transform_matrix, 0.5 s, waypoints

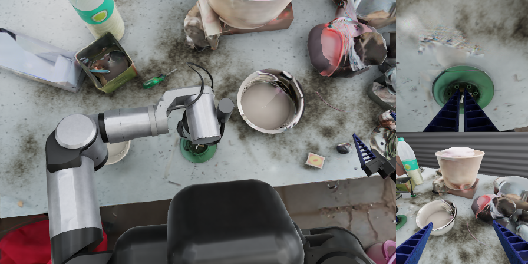R 248 -416 257, 89 37 -26, 39 -92 1, 103. L 297 -11 19, -1 1 -100, -34 -94 0, 9. Camera 140 7 1026, 18 -2 -98, -10 -99 0
right matrix: 0.236 0.386 0.892 0.248 0.110 -0.922 0.370 -0.416 0.965 0.011 -0.261 0.257; gripper: 0.103
left matrix: 0.940 -0.342 -0.006 0.297 -0.342 -0.940 0.005 -0.011 -0.007 -0.003 -1.000 0.019; gripper: 0.009

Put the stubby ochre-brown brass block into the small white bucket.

left matrix: 0.940 -0.342 -0.002 0.298 -0.342 -0.940 0.004 0.028 -0.003 -0.003 -1.000 0.086; gripper: 0.003
